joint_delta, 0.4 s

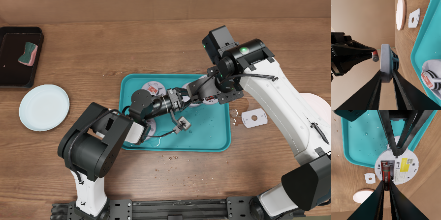R joints 23 102 93 -74 7 -84, 337 -127 180, 17 -7 -98, 95 29 14, 12. L joints -28 119 40 77 45 99, 344 -61 140, 31 -95 -1, 12 5 -99, 23. Camera 63 35 809, 33 0 -94, -3 -100 -1

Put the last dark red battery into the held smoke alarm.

R507502510506522504488 L500500500500500500477
